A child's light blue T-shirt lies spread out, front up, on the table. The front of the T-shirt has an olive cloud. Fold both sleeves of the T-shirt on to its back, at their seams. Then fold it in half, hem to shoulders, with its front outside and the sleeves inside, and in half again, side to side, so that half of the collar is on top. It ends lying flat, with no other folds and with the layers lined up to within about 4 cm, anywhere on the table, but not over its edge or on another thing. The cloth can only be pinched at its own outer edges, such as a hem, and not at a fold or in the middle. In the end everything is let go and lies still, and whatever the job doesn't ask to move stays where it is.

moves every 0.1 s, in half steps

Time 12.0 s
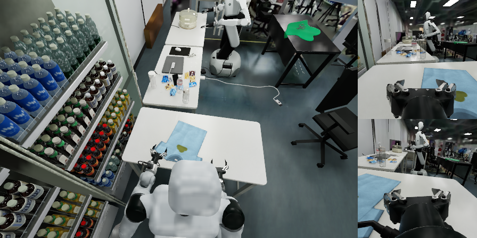C555 R577796366516524596598487487090e568772204 L468799393527526593596499473090e420785239

R495504518496492500494 L511502517497512510493
R491508539492484503493 L521502536491524519493
R492504551492480503488e595534555 L524496548492528525489
R494504553490480501492e607528560 L524494550494526525492
R492506553490478499489 L526498550496528524488
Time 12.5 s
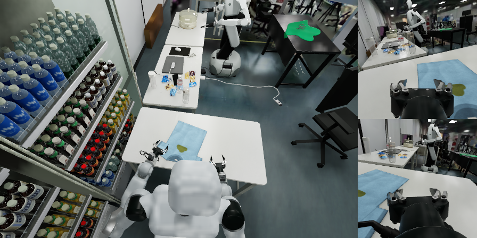C555 R574798375500533594599490503077e583778214 L474800402539538584588512453077e409785257

R490504555492480501492 L526498552496528526492e431474618
R494508555490480499489 L524500554496526526489e434464622
R493508557490478499492e575518580 L528500552496528526493
R495506559490478499489e583510586 L528504554498528526489
R493508559490478499492 L527502558500528528492
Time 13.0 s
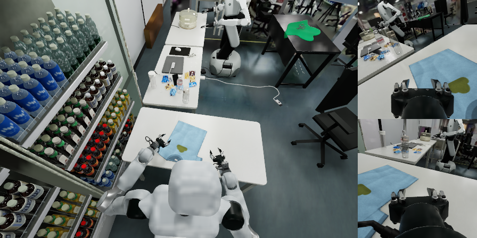C555 R571801387484541590597491522064e598783231 L481801413548549573571526435063e397779283

R489510561488476499489 L527504558500528528489
R489512563488476497493 L527504560500526526493e489452611
R491510567488476497490e583474608 L527504564502526526491e499452608
R489512567488474497494e585462611 L527506566502528528494
R492514569487474493492 L530506568502528526491
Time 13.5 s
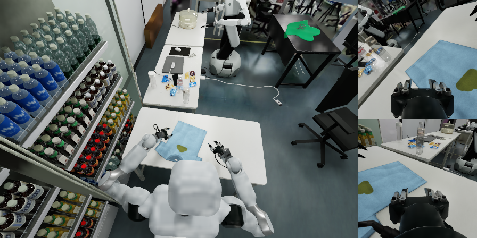C555 R567803403465550579590494544049e617779256 L488802427552561560545541420049e396768309

R490516569486474495494 L536506567504526524494
R496508546492484497500e540462577 L520504545503514514500
R500508548492486495500e538456577 L521506542501516514500
R486516555489476493500 L526512552499524518500
R496506550494482495500 L524502548501518514500
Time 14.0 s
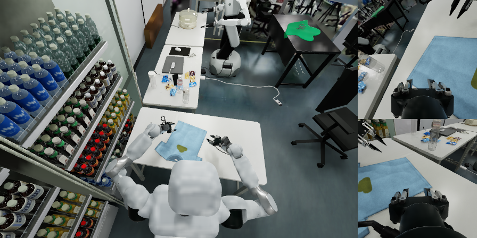C555 R563806417452559564578496563044e626770282 L497803441553569550519548414043e405761329

R500508552492484495500 L518506553501514514500
R489514559489478493500e502458600 L527516556499522518500
R495504559494482495500e501458588 L528508550499518514500
R496514554491482493500 L518512553499516516500
R491524559489476491500 L523522558502522520500
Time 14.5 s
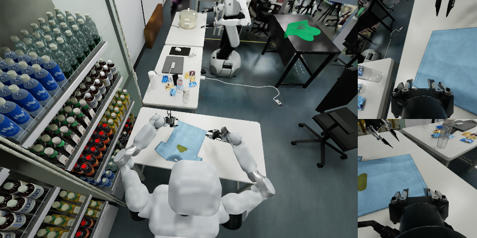C555 R560810429444567549564498576044e625762303 L503806453551576541497549413043e417754343

R492512551494482495500 L522516546501518514500
R502518548493484493500 L514520543503514514500
R498530544491482491500 L510528543503516516500
R494524547491482493500 L521526538503518514500
R502514526496492496500 L506514524503508508500
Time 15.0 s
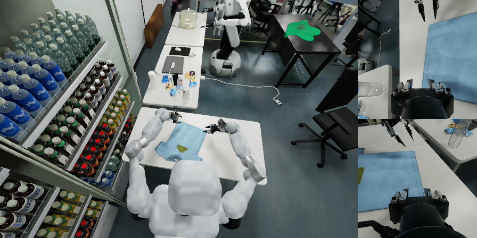C555 R558814440441573536551499586044e615755323 L509811463548580535478550417043e433748353

R505518518498494496500 L497520518502506506500
R501524514498492496500 L501524516504508506500
R497522516496492496500 L505522514505508508500
R501516514496492496500 L505518512504506506500
R501514512498494496500 L505514512504506504500
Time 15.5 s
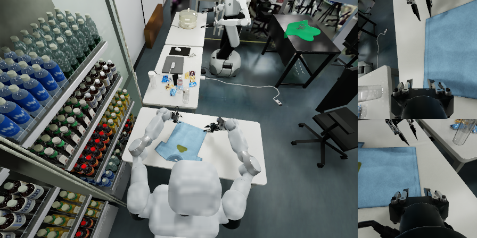C555 R558819443441575530545500589044e609752330 L510816466547581535470552420043e439746355

R501512510498496496500 L503514510502504504500
R501514508498494496500 L503512510502504504500
R499512510498494498500 L505510510504506504500
R501510508 L503510508504504504500
R502506504 L500506504
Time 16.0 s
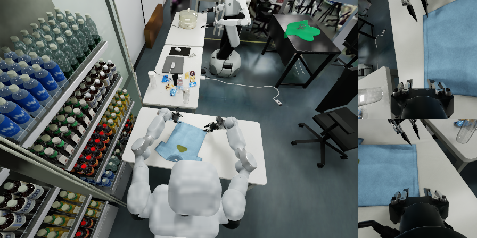C555 R558822445441576526542501591044e604751335 L511819468546581536466553422043e443746356

hold
hold
hold
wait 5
R500508500500498498483 L500512500500500500483
R502516502500498498483 L500520502500500500483
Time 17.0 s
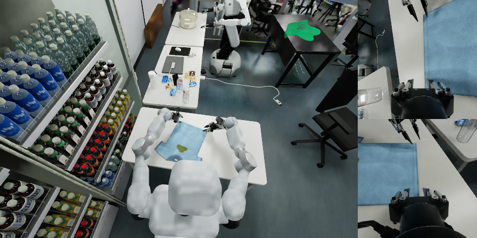C555 R558823445441577526541500591034e604750335 L511819468546581536466554423034e443746356

R502518502500500500488 L498526500498500500488
R504514502 L496524498
R504514500 L496520500
R502510500 L498514498
R502510500 L498512498
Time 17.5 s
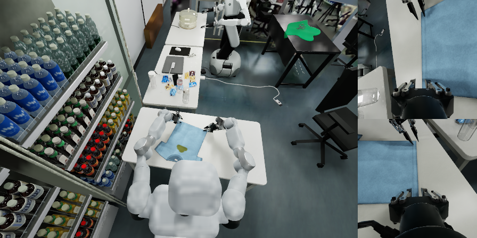C555 R558825445441577526541500591027e602751336 L511823468546581536466553423027e446747356

R500510500 L498514498
R500508500500500500489 L498514498500498500489
R502508498500500500489 L498512498500500500489
R502506498500500500477 L498508498500500500477
R502506500500500500482 L496506500500500500482
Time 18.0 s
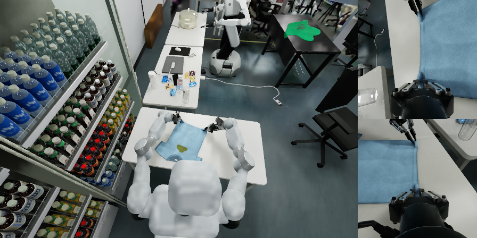C555 R558826445441577526540500591012e601751336 L511825468546581536466554423012e446747356

R502506500500500500490 L498504500500500500489
R500504500500500500490 L498504498498500500489
R500502500500500500490 L500502498498500500489
hold
hold
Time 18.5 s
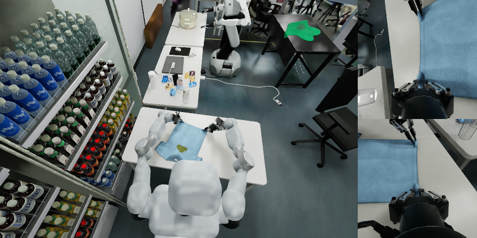C555 R558827445441577526540500591012e602751336 L511826468546581536466553423012e446747356

hold
R503456512510498495490 L498456506504496498490
R508412525517494491490 L499412512508492497490
R509382533523492490490 L502380520510492495490
R505376538525492492490 L506374522510494495490
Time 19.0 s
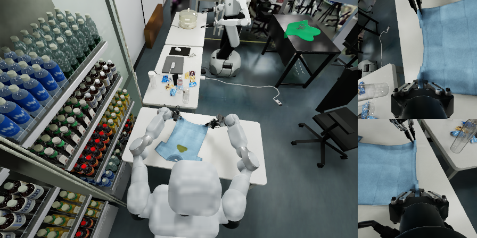C555 R560811450444577532536487592012e607747335 L510810471545579541471556423012e439745356

R505382538525492492490 L502376524512494495490
R507380540523492492490 L496380526512494495490
R507378540523492492490 L494382527510494495490
R509378539525492492490 L494378527510492495490
R507380540525492492490 L492378527512492495490
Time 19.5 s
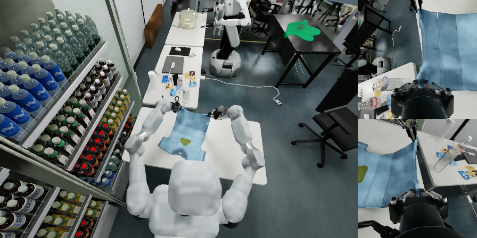C555 R561783459447573544528466590012e611737336 L509782476545574550477564426012e434736357

R507380540526492494490 L492380527512492497490
R505378538526492494490 L490380525510492497490
R507380538524494494490 L490376523510492497490
R505378536526494494490 L488376523512492497490
R503376534526494496490 L488378521512492497490
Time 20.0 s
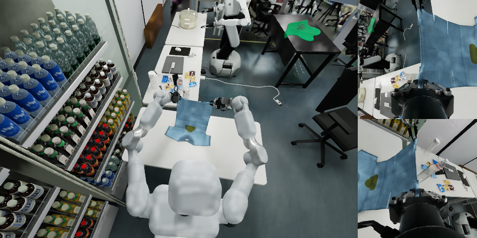C555 R562757467448566554520448583012e611728339 L508756481543569558483569430012e433727359

R500378530526492496490e487468515 L487378517512492497490
R500376530526492496490e483466515 L489376517512492497490
R498376528524492498490 L493376515512492497490
R500376528526494496490 L495376512510492497490
R502390522524496496490 L499390510510494499490
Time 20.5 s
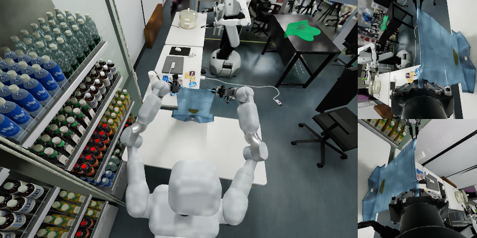C555 R562727475447556564511430571012e608719342 L506728485540563566489575435012e434715360

R499406516520496498490 L497402510510496499490
R501424512514498499490 L497426508506498500490
R501436510512500499490 L497436508506498498490
R500460506508500499490 L498462506
R500484502 L498484502
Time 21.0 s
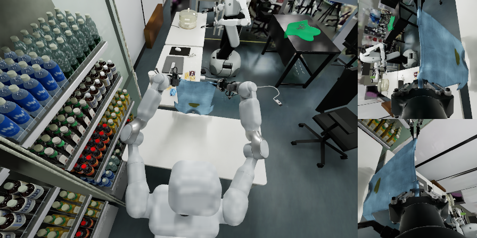C555 R562710477447549569509422562012e607712343 L505710486539559571491579439012e437707361

R502496500 L498496502
hold
hold
hold
hold
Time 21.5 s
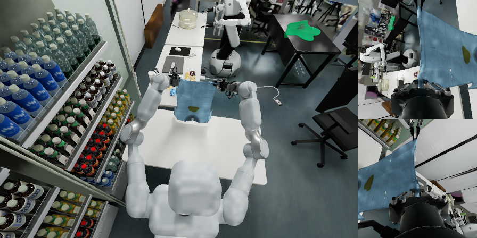C555 R562710477446549569509422562012e607712343 L505710486539559571491579439012e437707361

hold
hold
hold
Le488472495
Le477446488
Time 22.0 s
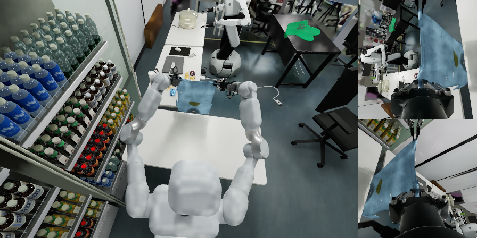C555 R562710477447548569509422561012e607712343 L507709486541558570492579439012e436704360

L488502503e474430482
L488504503e480426480
L486500505e488420477
L479490508e492412473
L477488510e500406470
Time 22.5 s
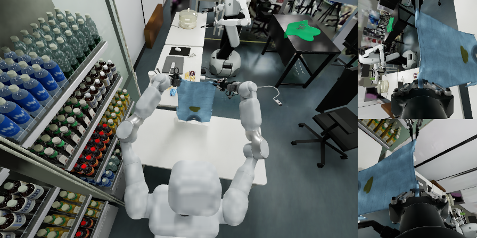C555 R562710477446548569509422561012e607712343 L508710486540559570490579439012e433691357

L481492508e511396465
L482496505e523386460
L483494507e536376455
L477492510500494498490e546372452
L467490513502492498490e543386456
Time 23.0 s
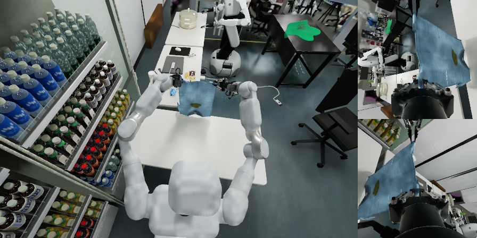C555 R562710477446548569509422561012e607712343 L511712484541560568487578439012e435683354

L459484515502490496490e535400459
L451480520502488496490e529412464
L447476520504488496490e523426468
L446474522504488496490
L446474522504488496490
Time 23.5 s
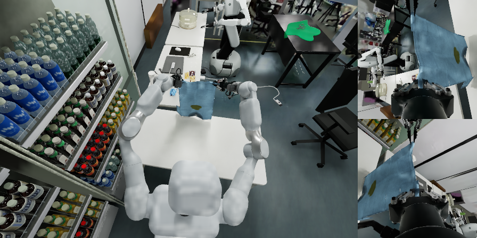C555 R562710477446548569509422561012e607712343 L511713484541561568486578439012e438676352

L455476520504488494490e508460479
L463480515504490494490e508460479
L459480515504490496490
L459480515502490494490
L459478517501490492490
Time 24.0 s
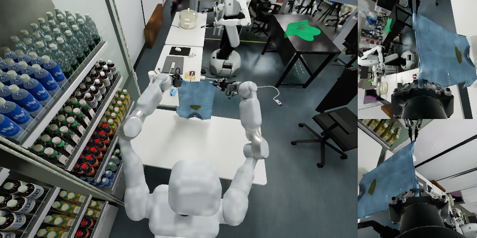C555 R562710477446548569509422561012e607712343 L509711485540560569488579439012e439673350

L467486513502492494490
L477498508500494496490
L486506503
L492502503
L496500502
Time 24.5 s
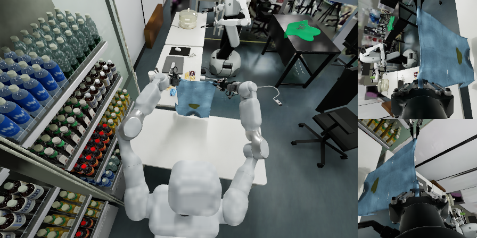C555 R562710477446548569509422561012e607712343 L505710486539559571491579439012e439671350

hold
hold
hold
hold
hold
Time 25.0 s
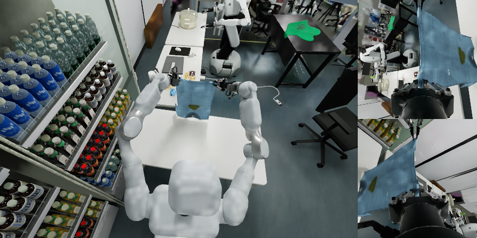C555 R562710477446548569509422561012e607712343 L505710487539559571491579439012e439671349

hold
hold
hold
hold
hold
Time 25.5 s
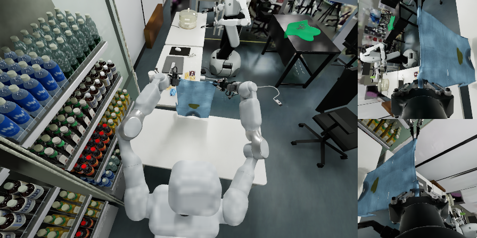C555 R562710477446548569509422561012e607713343 L505710487539559571491579439012e439671349

hold
hold
hold
R494506472 L496504470
R489512443498500500490 L491510441498500500490
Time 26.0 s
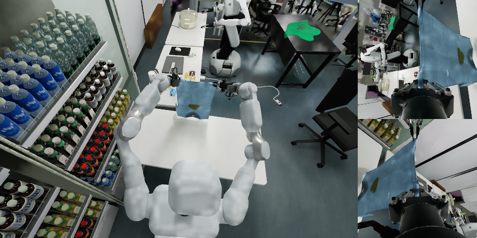C555 R562711474447548570510422562012e610715341 L505710483539559571492579439012e436669348

R486516427496500500490 L488516423494500502490
R484508447 L493516444
R484516449 L498522448
R485530441498498500490 L489534441496500500490
R487538433496498500490 L486540431494502500490
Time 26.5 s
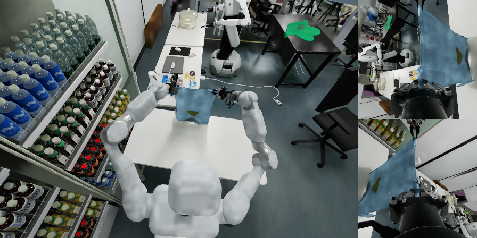C555 R560716459447550568510424564012e621723331 L502715469538561569491577437012e425664340

R486524455 L494528452
R489528459498498500490 L494534456496502500490
R490542453496500500490 L492546450
R493538462 L493540458496500500490
R489536461 L494542456494500502490
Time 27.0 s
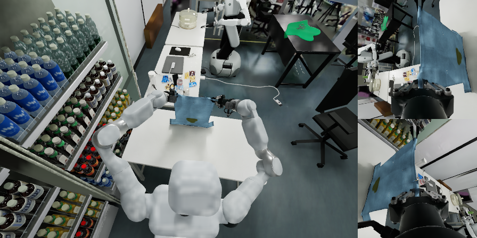C555 R558724449446551567510425566012e627729323 L501724458538563567490575435012e417664335

R488540453496500500490 L494542452
R489544439494500500490e523530460 L489544439494500500490
R485532433494498500490e521528460 L488540429492502501490
R487524437 L491526435
R487526437496498500490 L491526435494500500490
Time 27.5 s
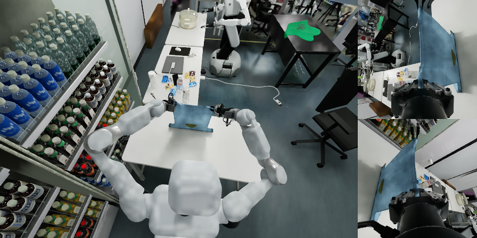C555 R556732436446554565511428568012e632734315 L499731446538565565490573432012e410664330

R487528433494500500490 L490530431492500501490
R489528433494500500490 L492528428494500500490
R487534437494498500490 L491540433494500500490
R489546441 L493550436494502500490
R490540457496500500490 L492542452
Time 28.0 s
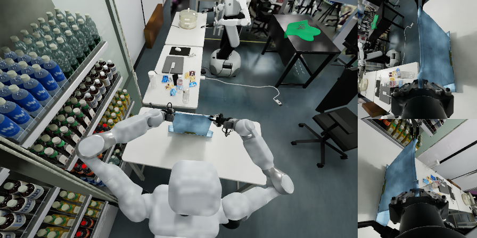C555 R553741420445556562511431572012e638736302 L496741429538569562490569429012e402665324

R490544457494500500490 L494544454494500502490e493494487
R490548455 L494550452e495492486
R490556451496500500490 L492556448494502502490
R488558451494500500490 L492560446492502501490
R488556449494500500490 L492556448
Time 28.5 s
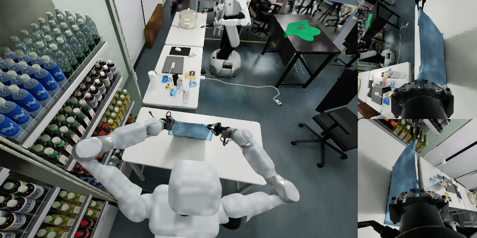C555 R551751410445558561512434574012e641737292 L495751419537571559489567426012e400665321

R490558449494498500490 L495562444494500500490e498498494
R493538466 L497542460e508486495
R491538467496500500490 L497538462496502502490
R489546459496500500490 L497546458496500502490
R486560447492498499490 L495562444492500503490
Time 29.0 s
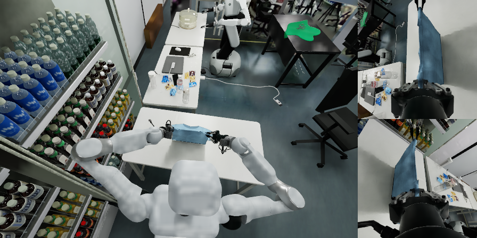C555 R549764399445560558512437577012e644735283 L494764408536574557489564424012e400665321

R491540465 L497542462e508492499
R491540465496500500490 L497540462e510488499
R488548457496500502490 L496546456496502500490
R483562443492498501490e505494465 L495564440490502501490
R489540465e502502480 L497540462
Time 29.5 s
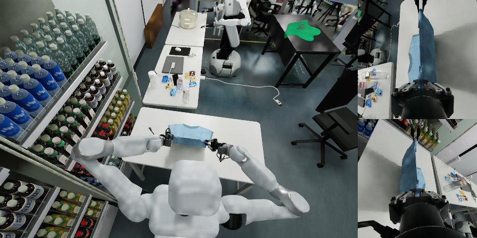C555 R546775389444562555512440579012e645733276 L493775398536576553488561421012e400666322

R491536467 L497540462e517490509
R493544460496500500490 L496546456496500500490e521490512
R488562445492500501490 L493564438492500503490
R491540465 L499540460
R489542463494498500490 L499542458492502503490
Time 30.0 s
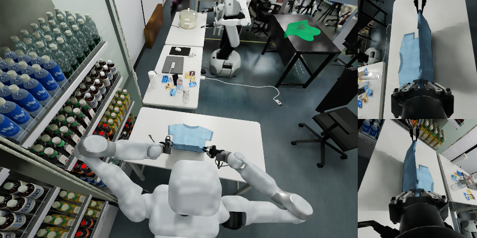C555 R545785380444563554513443581012e646730271 L492785389536578551488558420012e403666325

R489548459 L496548456494502500490e520500520
R488562445492498501490 L495562444492500501490e526502528
R491540461494498500490 L495544458494500502490
R491538465496500500490 L497540458494502502490
R491548459496500500490 L496548454494502500490
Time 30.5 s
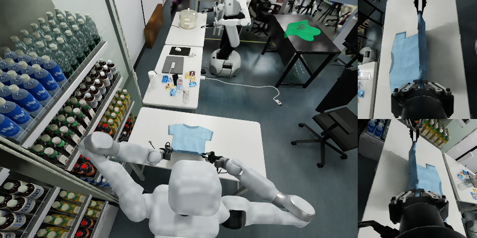C555 R543795371444564552513445582012e647728268 L491795380536580549488556418012e406668330

R487562443492498501490 L495562440492500501490e523520536
R493540462494500500490 L497542458e526506526
R493540462494500500490 L496542456494502502490
R492548456494500500490 L494548454494502500490
R490558447492498501490 L493558442490502503490
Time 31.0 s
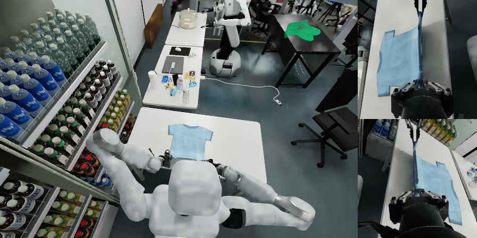C555 R541807361443566549514449585012e647727266 L490807370535582545487552416012e410672337

R493538462 L497540460494500500490e520518526
R494520474498500500530 L500520472496500500529e521504516
R496508480500500500530 L496510474498500500529
R496498480488500501524 L498496478488502501524
R497488486478500504508 L498488480478502504507
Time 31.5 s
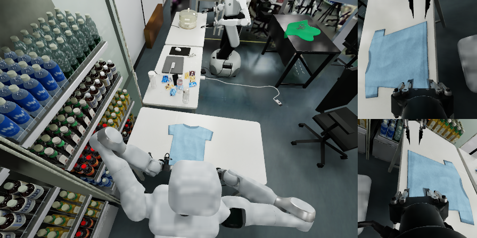C555 R539810354443569544514456589039e647726266 L489811362534586538487545411039e413672338

R501456510472500504500 L503454512474500504500e512422449
R506436526468500505500 L508432525468500505500
R505448532484500503500 L507444536484500503500
R504480522e496518504 L506474528
R500500502
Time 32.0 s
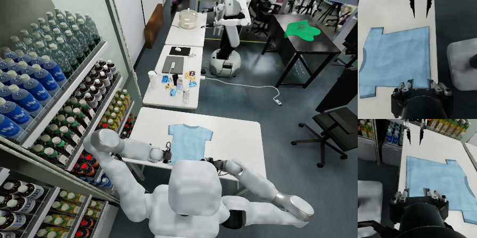C555 R540801357441574532515471595040e647729268 L489802366531592524486529405039e415660330

L502500496
L502500496
L502502496
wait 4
R512504521500516498500 L498502522500486494500
R521506542498532498500 L496504546499472490500
R520504549498536498500 L491506563499466488500
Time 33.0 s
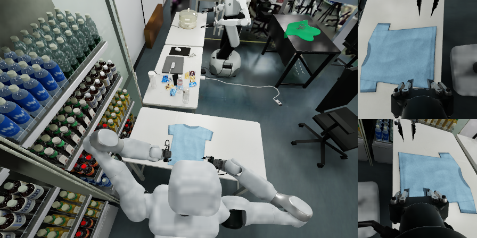C555 R543802362446575538526472593040e646731269 L489802369532591526496529404039e413662331

R520504551498536498500 L493506563499466488500
R520502551498536500500 L491506563501466488500
R522502552498538500500 L493506563501466488500
R526506552496538496500e509410590 L493506563501466486500
R537510557496542494500e502408600 L491506563503466488500
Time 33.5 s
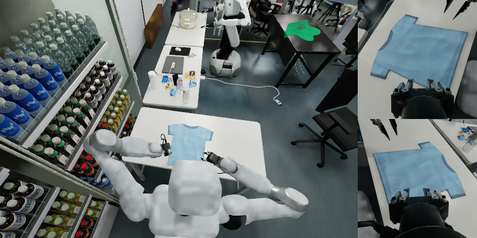C555 R546803373458576550552474582040e646730278 L487804384533588535527527408039e408670334

R549512564495548492500e492426599 L491508563503464488500
R554514568493550493500e486446595 L493508563503466488500
R545512565495544492500e481476582 L493506565505466488500
R533506562498538496500 L491506565507466487500
R527508556496536500500 L491508563507466487500
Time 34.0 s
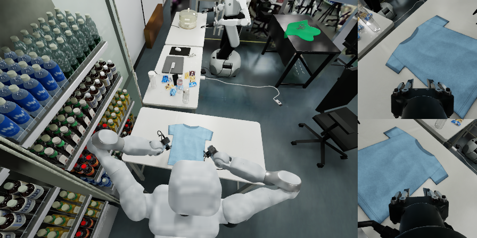C555 R556806389485580558580476555040e642722300 L485806401528582550560525424039e407679339

R527506558498538500500 L491510563505464490500
R527508558498538500500e469496567 L491510565507464489500
R527508558496538500500e465486569 L493508565509466491500
R535506563496538498500 L491512563509466491500
R533508564498538500500 L493510565509466491500
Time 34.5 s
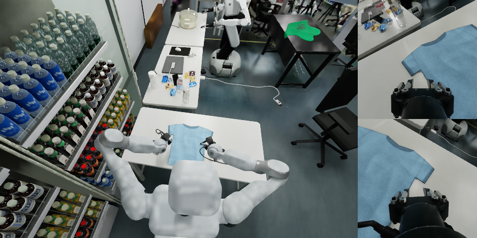C555 R563809404504582557594477526040e634722315 L482808417517576562582524448039e411688345

R531510562498540500500 L491514565509466493500
R531516558496540500500e457498558 L493514567509466493500
R529520558496538502500e454496556 L493520563509466493500
R535518559498538500500 L491522563512466495500
R532526550498538500500 L492530553512468495500
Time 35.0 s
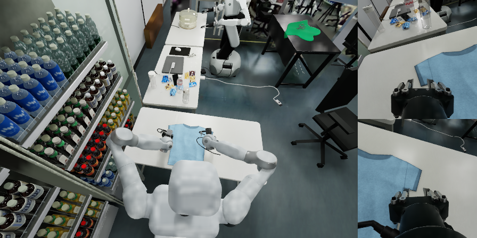C555 R570813418522584550597479493040e623724329 L480812432501569572595522478039e419699353

R523528538498532500500 L495530543510472497500
R520526526498526500500 L495526533506476498500
R516522521498520502500 L496522524506482498500
R511522513498516502500e478496520 L495520518506486500500
R509520509498514500500e479492518 L495522510504488500500
